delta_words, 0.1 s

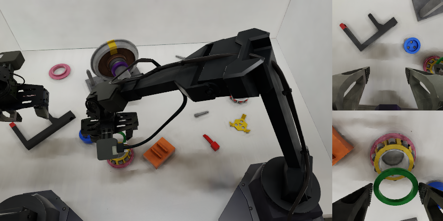R -157 631 329, -1 100 1, -99 -1 -14, 61. L -349 512 330, -3 99 15, 99 1 13, 62. Camera 715, -1 83 56, 100 1 0

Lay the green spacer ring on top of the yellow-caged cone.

R near 3 tipaway 0 close 41 L right 0 tipaway 0 open 1
